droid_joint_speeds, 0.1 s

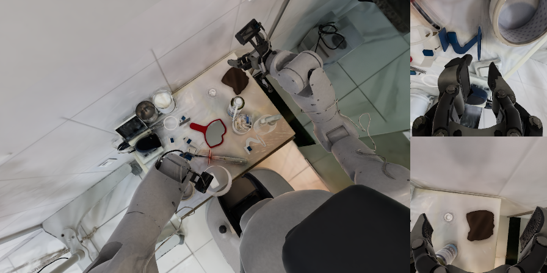R joints -53 -65 80 -111 -64 11 80, 559 -243 253, 79 12 -60, 15 -99 0, 121. L joints -49 -75 66 -113 67 -32 7, 344 173 109, 0 0 -100, -44 90 0, 20. Camera 313 74 995, 9 -6 -99, -57 -82 0

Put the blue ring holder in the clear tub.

[0.00, 0.00, 0.00, 0.00, 0.00, 0.00, 0.00, 0.00, 0.26, -0.06, 0.03, 0.09, 0.01, 0.11, -0.13, 0.83]
